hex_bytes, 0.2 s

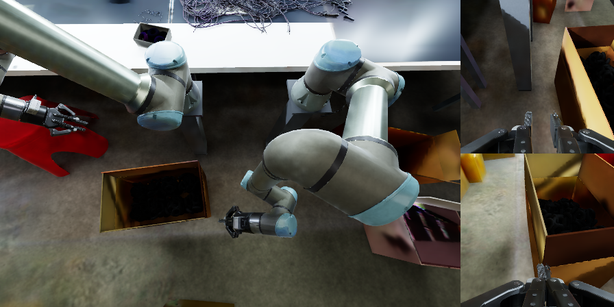R -6 873 -33, -72 69 2, 2 -1 100, 0. L -598 736 345, 66 75 2, 3 0 -100, 24. Camera 1296, 3 95 30, 100 -3 0

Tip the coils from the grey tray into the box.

78988B55175E8788A2FFF96D5DD6847B97ED84FB9D
